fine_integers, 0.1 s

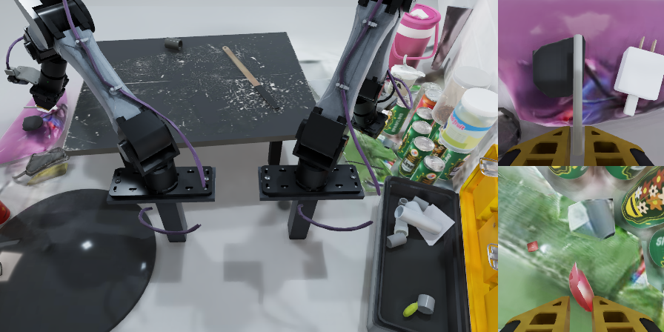R 267 -386 92, 19 -45 -87, -77 -62 15, 10. L 375 557 111, 1 51 -86, 100 -7 -4, 5. Camera -417 1 770, 64 -4 -77, -4 -100 2
26703,-38633,9165,25046,-11322,5258,1012,37540,55741,11111,-19900,-18320,-5130,502

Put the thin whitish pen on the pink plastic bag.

27653,-39017,6676,24847,-11019,5750,608,39379,57329,8184,-20021,-18335,-5816,0
